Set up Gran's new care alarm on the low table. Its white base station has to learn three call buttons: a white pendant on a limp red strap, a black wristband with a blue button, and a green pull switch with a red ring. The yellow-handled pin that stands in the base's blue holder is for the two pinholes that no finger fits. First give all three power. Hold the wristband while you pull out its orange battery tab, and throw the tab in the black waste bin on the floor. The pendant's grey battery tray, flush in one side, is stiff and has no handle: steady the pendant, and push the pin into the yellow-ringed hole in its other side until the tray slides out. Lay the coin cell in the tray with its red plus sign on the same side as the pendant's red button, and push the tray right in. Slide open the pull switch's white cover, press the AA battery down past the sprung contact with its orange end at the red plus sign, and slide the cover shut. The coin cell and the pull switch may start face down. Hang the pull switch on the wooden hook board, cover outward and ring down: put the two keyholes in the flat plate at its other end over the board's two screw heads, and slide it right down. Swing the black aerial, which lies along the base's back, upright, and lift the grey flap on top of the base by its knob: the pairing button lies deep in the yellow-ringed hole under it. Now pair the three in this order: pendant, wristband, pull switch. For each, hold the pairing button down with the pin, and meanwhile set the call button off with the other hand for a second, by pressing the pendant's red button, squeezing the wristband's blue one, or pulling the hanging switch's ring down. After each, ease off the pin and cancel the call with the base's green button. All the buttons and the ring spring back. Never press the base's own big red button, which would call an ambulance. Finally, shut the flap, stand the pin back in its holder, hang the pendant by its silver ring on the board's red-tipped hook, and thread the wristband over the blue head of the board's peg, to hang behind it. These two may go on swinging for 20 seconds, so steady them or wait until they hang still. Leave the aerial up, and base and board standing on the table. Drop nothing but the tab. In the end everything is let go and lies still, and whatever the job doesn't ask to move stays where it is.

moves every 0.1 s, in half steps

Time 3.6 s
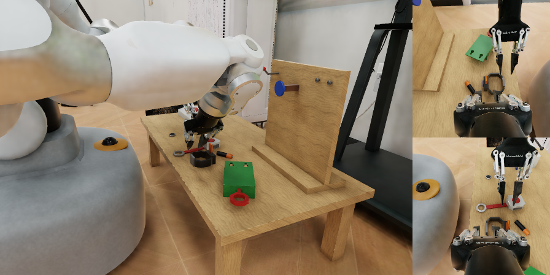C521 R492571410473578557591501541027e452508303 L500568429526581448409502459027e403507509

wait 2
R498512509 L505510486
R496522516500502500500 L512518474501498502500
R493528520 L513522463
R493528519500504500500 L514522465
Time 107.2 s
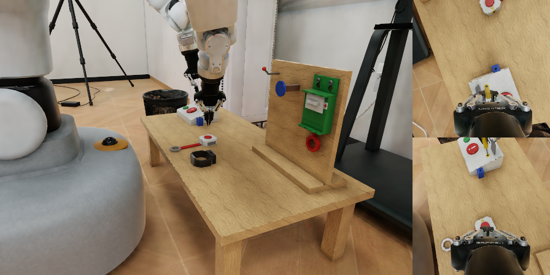C521 R502569448495592540599501510005e497455342 L498563511525596506404526493013e417425520

R513498401494478500515 L495474495
R515504399494478500508e493450456 L491464496
R515510393493478498515e491454457 L479456506
R515508393493476498510 L465454516
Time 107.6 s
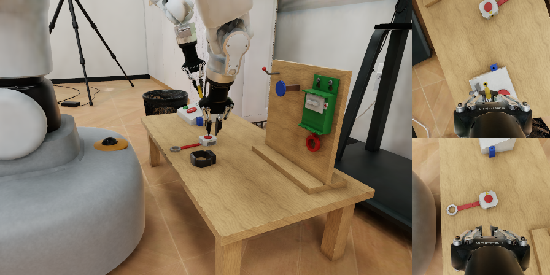C521 R504569431490593535597501525018e496448334 L496557511526596506404526493013e414421521

R513510391493476498516 L440476547
R515508393493478498511 L423498570
R506504436496488499507 L410512584e408510545
R503500479 L412512581e406516542
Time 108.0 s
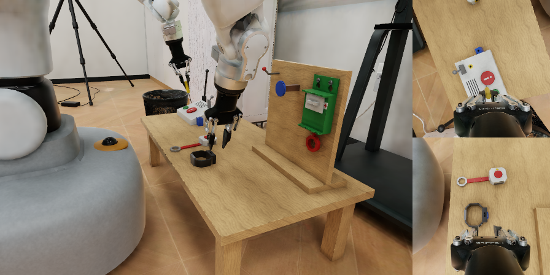C521 R507571411487595530593501537033e494443326 L482555524526596507404526493013e399419528

R497498503 L446524554
R497498503 L477538531
R499498502 L497532511
L498522507
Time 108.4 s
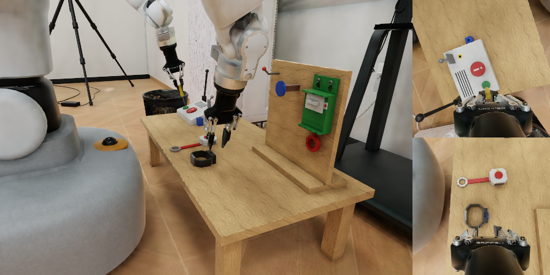C521 R507571412487595530593501538033e494443326 L475561532526596506404526492013e393423531

L502514501
L504512501
L504508501
L504504501
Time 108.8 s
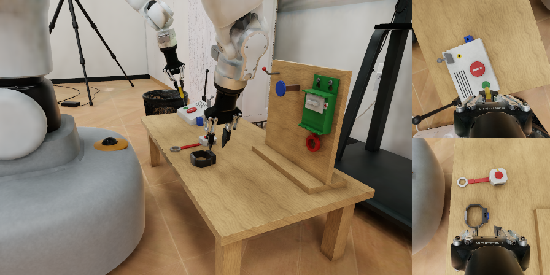C521 R507571412487595530593501538033e494443326 L475562532525597506404526493013e394424531

L502504499
L502504499
L502504499
L502504499
L502504499
L502504499
L502504499
L502504499
L502504499
L502504499
L502504499
L499494498
L497482497
L499462488
L503446479
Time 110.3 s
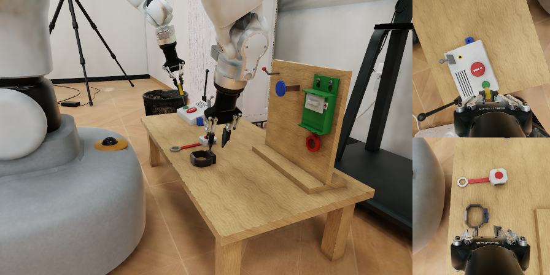C521 R507571412487595530593501538033e494443326 L475557531525597506404525493013e393422531

L534458456
L562478436
L575488424
L572492427e563516479
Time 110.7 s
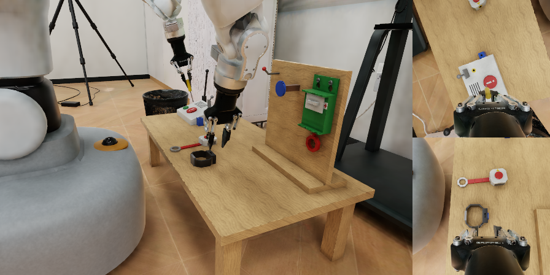C521 R507571412487595530593501538033e494443326 L486552519525596507404526492013e401420527

L566498437e557522483
L559504443
L538522471
L521538494
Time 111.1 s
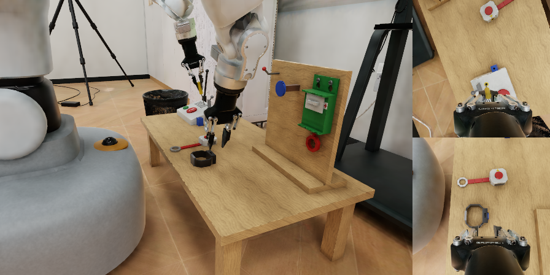C521 R507571412487595530593501538033e494443326 L496553510526596506404526493013e410423524

L505530505
L502512501
hold
hold
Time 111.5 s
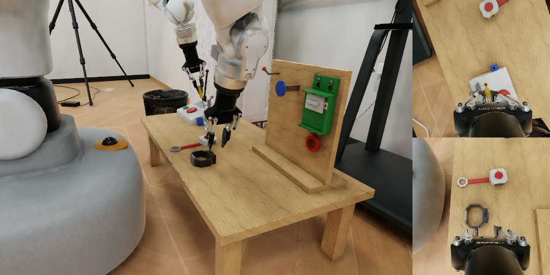C521 R507571412487595530593501538033e494443326 L496557511525597506404526493013e411424524

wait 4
L484462510
L471424522502500499490
L493414545
L517432556
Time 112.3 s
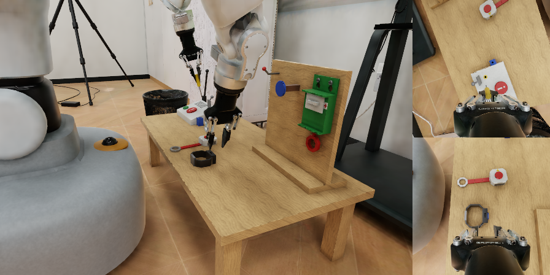C521 R507571412487595530593501538033e494443326 L494545515525597506404526494013e405419525

L543452576e495502503
L560458587e513516501
L556470580
L540478574
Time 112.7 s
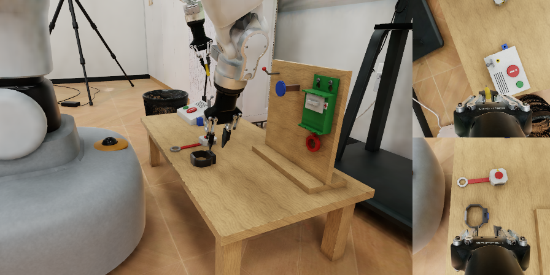C521 R507571412487595530593501538033e494443326 L503538530526596506404526494013e406420525

L511490557
L493496545
L483500531
L485498529
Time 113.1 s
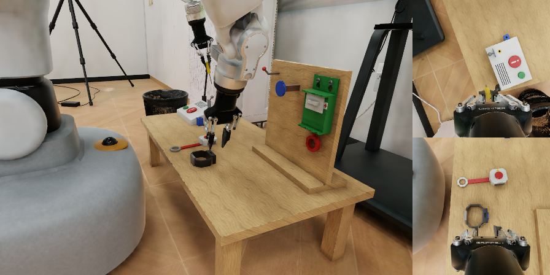C521 R507571412487595530593501538033e494443326 L503537538526596507404526493013e405421526

L488498524
L488496526
L486496526
L486494526
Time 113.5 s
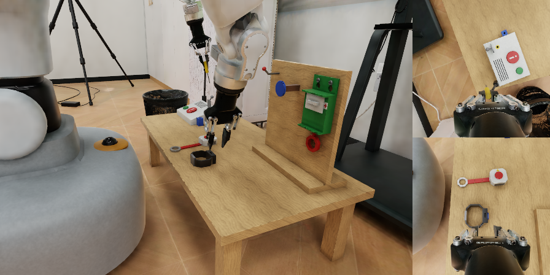C521 R507571412487595530593501538033e494443326 L501537542526596507404526493013e404422527

L493496519
L496498509e493508506
L499498504e495508505
hold
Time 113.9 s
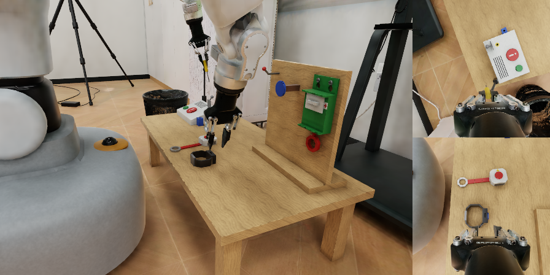C521 R507571412487595530593501538033e494443326 L501536543526596507404526493013e402422527

hold
L496502501
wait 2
R493504545502512501489 L511500472
R487506590507524502489 L522502444
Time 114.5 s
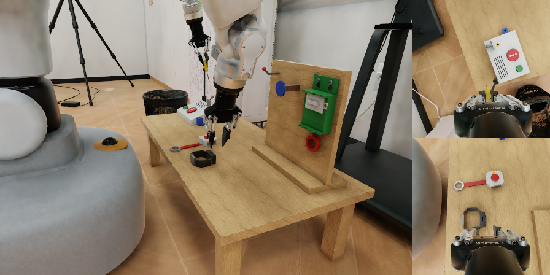C521 R507571415488594531594501534031e494444327 L501536543526596508404526492013e403422527

R479508615509528502481 L505512416
R478508611509530502487 L478522409
R478508611509530504480 L452530405
R478510611507530504486 L448530404e471508516
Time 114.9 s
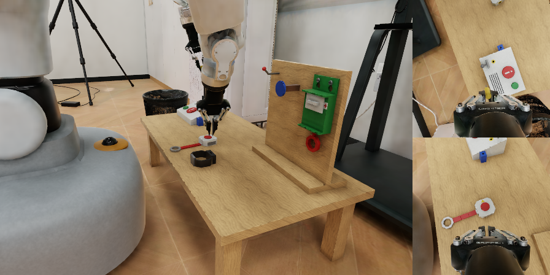C521 R503572441496592539599500510003e497453337 L497541525526596508404526492013e403421527

R487508568505516503494 L459536409e485518512
R492504523 L474542412
R505504497e505474517 L499554434
R503502495e504466522 L517562454
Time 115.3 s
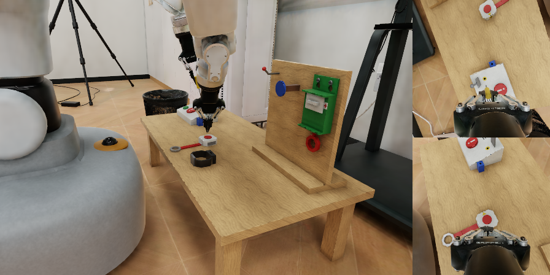C521 R501573447496591541600502506000e498455342 L494550512526596507404526493013e404426528

R507502494 L520556480
R503500497 L515546496
L509524502
Re502480514 L506508498
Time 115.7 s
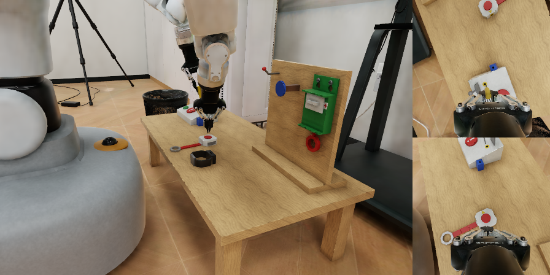C521 R501573446496591541600501506000e498453344 L495557511525596507404526493013e409430527

Re502480514 L505498497
L505498497
L505498495
L503498495
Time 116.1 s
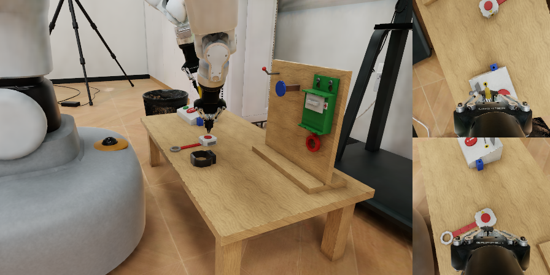C521 R502573446496591541600501506000e498451345 L496557511525596507404526493013e409430527

L503500497
hold
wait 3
L500502500
L502506499
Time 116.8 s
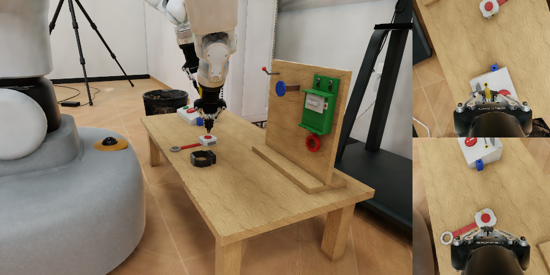C521 R502573446496591541600501506000e498451345 L496557511526596507404526493013e409430527

L502508499
L502508499
L502508501
L502510501
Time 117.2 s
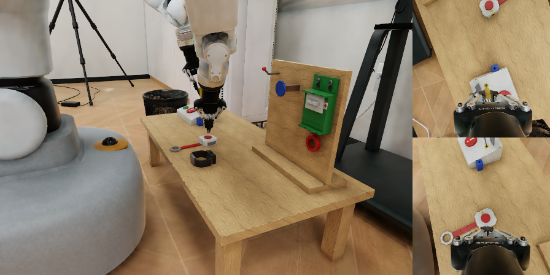C521 R502573446496591541600501506000e498451345 L497559511526596507404526493013e410431526

L502514501
L504516501
L502510501
hold
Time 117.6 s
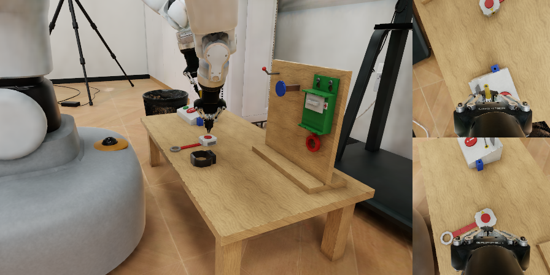C521 R502573446496591541600501506000e498451345 L497561511526596507404526493013e411433526

hold
hold
R500506515 L502506501
R499514529 L502512501
R497518534 L502516501
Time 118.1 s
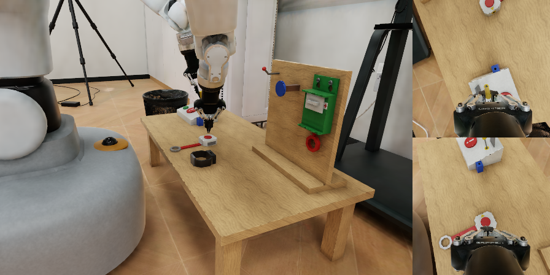C521 R501574450496591541600501506000e498452349 L498563511526596507404526493013e412433526

R498518532e502502545 L504516501
R499518521e502496539 L502510501
R504520507 L501504502
R506522498 L500504500
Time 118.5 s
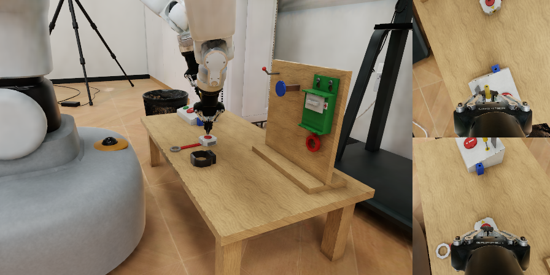C521 R501578454496591541600501506000e499452355 L498564511526596507404526493013e412434526

R501524498 L500504500
R501516496 L500504500
R501508498e500498508 L500504500
R501506496e500496508 L500504500
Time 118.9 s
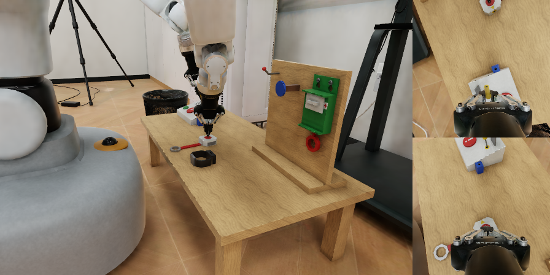C521 R501579454496591542600501506000e498453356 L498564511526596507404526493013e412434526

R500506494 L500504500
R500506494 L500504500
R500506494 L500504500
R500506494 L500504500
R500506494 L500504500
R501506496 L500504500
R501504496 L500504500
R501504496 L500504500
R501504496 L500504500
R501504496 L500504500
R501504496 L500504500
R501504496 L500504500
R501504496 L500504500
R501504496 L500504500
R501504496 L500504500
R501504496 L500504500
R501490496 L500504500
R501476496 L500504500
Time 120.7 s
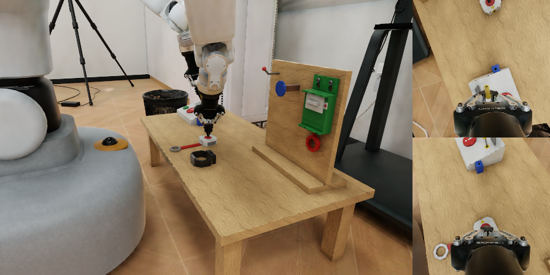C521 R501579454496591541600501506000e498453356 L498564511526596507404526493013e412434526

R500446494 L498500501
R499420496 L498494501
R506438467499490498514 L496490499
R506468438498480499509e495448464 L495486497
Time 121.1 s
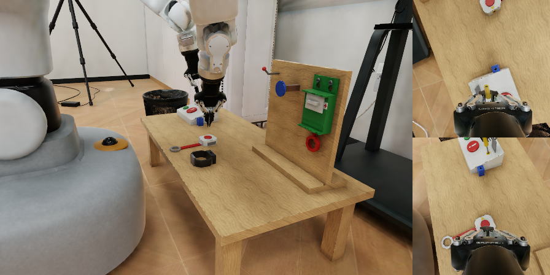C521 R502569447495592539599501511005e498444350 L498563511526596507404526493013e412433526

R513494408496478499515e493458456 L493474498
R513500401495478497508 L491464496
R515502401496478499515 L477456508
R509502402494478500511 L463454518
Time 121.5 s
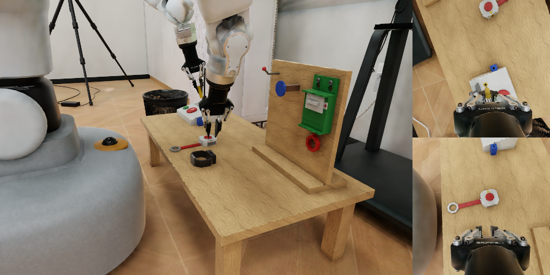C521 R504570427490594534596501527021e497438341 L495556511526596507404526493013e407430528

R516502403495478497516 L439476549
R512502404496476499511e487494441 L421498570
R507500442498488501507e491502459 L409512584
R505496488 L412512581
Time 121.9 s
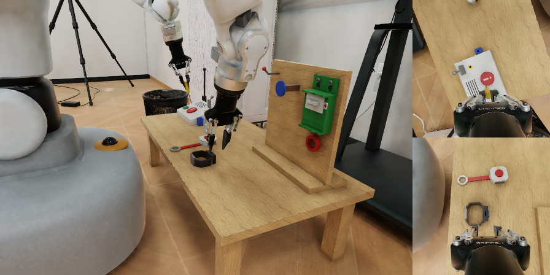C521 R507572411487595529593501538034e495436333 L480555525526596507404526493013e392428533

R498494509 L446524556e442524522
R498494509 L476538533e480532511
R498494509 L496532509
R498494509 L500518506
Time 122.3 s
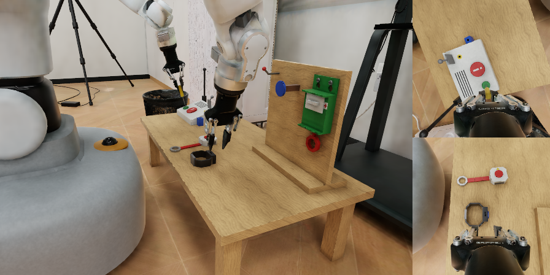C521 R507572411487595529593501538034e495436333 L475561531526596507404526493013e386432535

R498494507 L503510503
R499496504 L502512501
L501508502
L500504500
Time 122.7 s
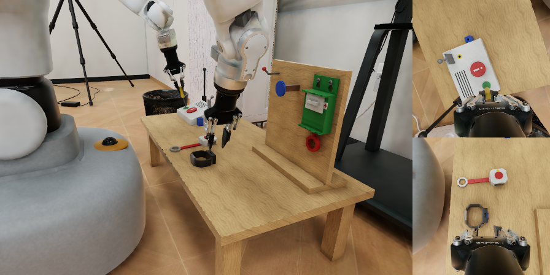C521 R507571412487594530593501538034e495436333 L476562532526596507404526493013e387432535

L500504500
L500504500
L500504500
L500504500
L500504500
L500504500
L500504500
L500504500
L500504500
L500504500
L500504500
L498494499
L496484499
L497464488
L501448481
L532458456
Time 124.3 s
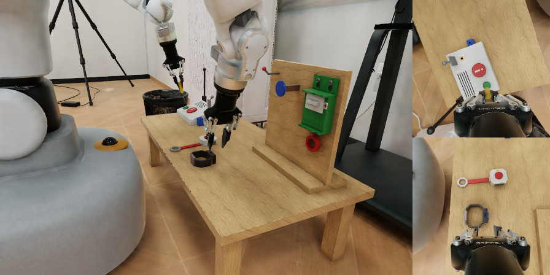C521 R507571412487594530592501538034e495436333 L476555529525596507404526492013e387430535

L562476436
L573488425
L570492430e571514479
L563498440e563520481
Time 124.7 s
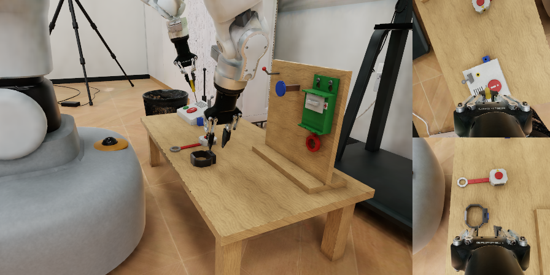C521 R507571412487594530592501538034e495436333 L488552517526596507404526493013e398429531

L558504445
L535522474
L517538495
L502530508
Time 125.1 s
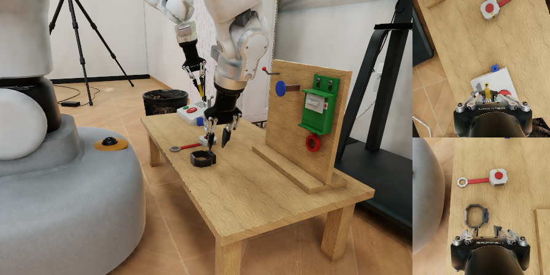C521 R507571412487594530592501538034e495436333 L496556510526596507404527493013e407433529

L499512502
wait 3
L501502502
L501506502
L503508503
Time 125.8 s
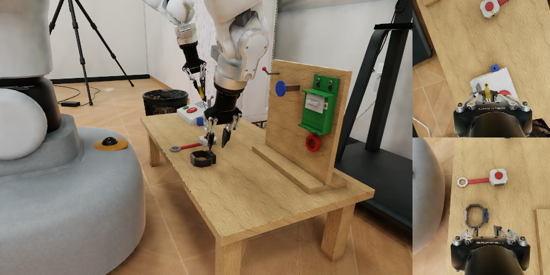C521 R507571412487594530592501538034e495436333 L497558510526596507404526493013e408434528

L501510502
L501510502
L501512502
L502516501
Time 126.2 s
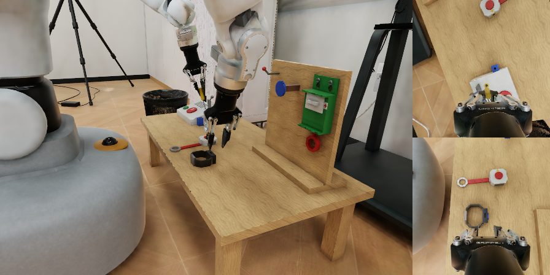C521 R507571412487594530592501538034e495436333 L497559511526596507404526493013e408435528

L502518501
L501512502
L501504502
hold
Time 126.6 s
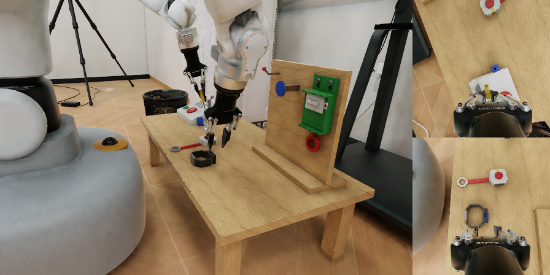C521 R507571412487594530592501538034e495437334 L497561511526596507404526493013e409436528

hold
R491524521
R483550544
R481556536 L501508502
R488550518 L502514501
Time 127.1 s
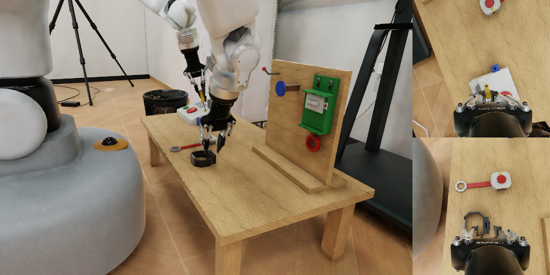C521 R504578418486594530592501539034e497441339 L497561511526596507404526493013e409436528

R498534507498502501492 L502516501
R498522507498500501492 L502516501
R501510504500500500480 L502510501
R502506499500500500484e500510492 L500504500
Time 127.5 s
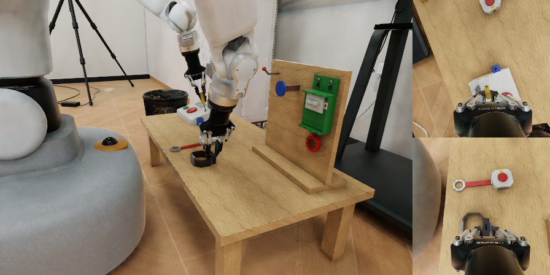C521 R503582420486594530592501538019e497445342 L498564511526596507404526493013e410437527

R501504498499500498489e500508492
R503502497 L500504500
R501502498
R501502498
R501502498
R501502498500502500492
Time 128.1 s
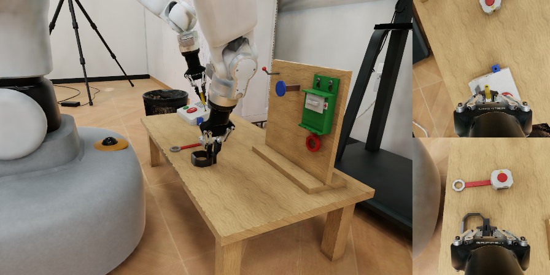C521 R504582420487594530592501538015e497445341 L498564511526596507404526493013e410437527

R501502498500502500492
R499502498500500500493
hold
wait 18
R499502498500500500517
